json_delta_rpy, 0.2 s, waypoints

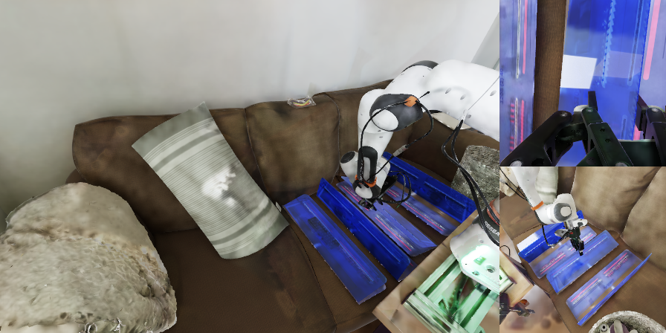R 377 -245 77, -35 -53 -77, 1 82 -57, 37. Camera 2 738 883, 68 -44 -59, -51 -86 5

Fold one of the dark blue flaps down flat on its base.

{"arm": {"position": {"x": -0.4, "y": 11.9, "z": -16.6}, "rotation": {"roll": -1.4, "pitch": 0.1, "yaw": -1.5}, "grip": 0.46}}
